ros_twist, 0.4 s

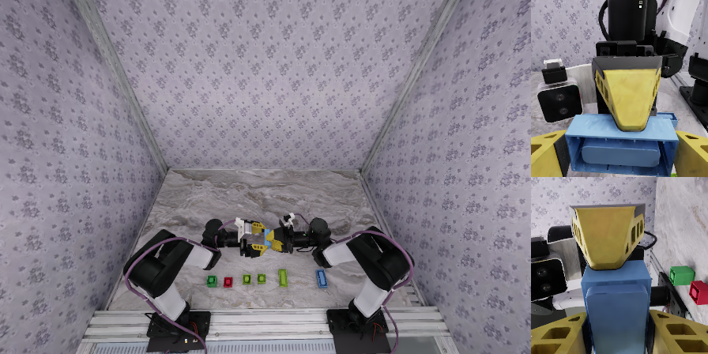R 228 4 160, -3 100 -2, -4 -2 -100, 31. L 233 14 165, 3 -100 -1, -100 -3 2, 63. Camera -119 37 875, 68 -3 -73, -2 -100 3

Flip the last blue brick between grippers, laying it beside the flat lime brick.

right_twist: {linear: {x: -0.001, y: 0.000, z: -0.001}, angular: {x: 0.00, y: 0.02, z: 0.00}}
right_gripper: {position: 0.053}
left_twist: {linear: {x: -0.002, y: 0.000, z: 0.000}, angular: {x: 0.00, y: 0.01, z: -0.02}}
left_gripper: {position: 0.053}
